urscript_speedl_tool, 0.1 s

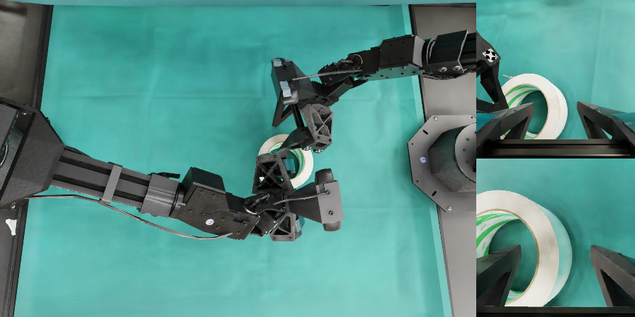R 100 625 183, -53 79 -32, -16 27 95, 54. L 124 618 79, 52 79 33, 19 27 -94, 54. Camera 680, 3 98 21, 100 -3 0

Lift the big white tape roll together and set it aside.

speedl(in_tool([-0.010, 0.015, 0.025, 0.00, 0.00, 0.00]), a=5) # right
rq_move(45) # right
speedl(in_tool([0.000, 0.005, 0.022, 0.00, 0.00, 0.00]), a=5) # left
rq_move(48) # left
